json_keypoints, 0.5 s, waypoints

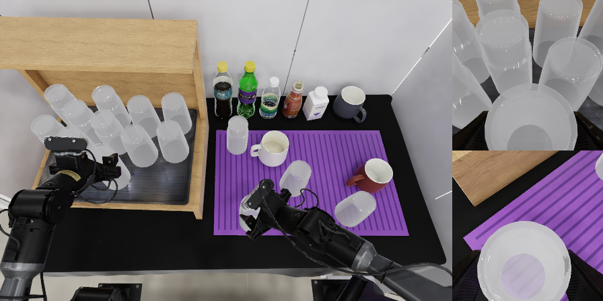R 210 -71 143, 42 47 -77, 75 -67 0, 60. L 298 289 264, 74 -5 -67, -8 -100 -1, 60. Camera -1 -5 865, 46 0 -89, -1 -100 -1
{"right": {"points": [159.4, -127.6, 236.1, 180.0, -44.2, 143.3, 239.6, -97.3, 143.2]}, "left": {"points": [209.2, 295.0, 344.4, 294.9, 249.4, 263.4, 301.0, 328.8, 264.2]}}

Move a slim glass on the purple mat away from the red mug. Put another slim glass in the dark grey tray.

{"right": {"points": [168.3, -109.0, 244.7, 205.1, -34.3, 156.2, 235.0, -59.4, 156.1]}, "left": {"points": [225.3, 303.9, 342.7, 315.8, 282.8, 264.3, 316.7, 321.3, 264.4]}}
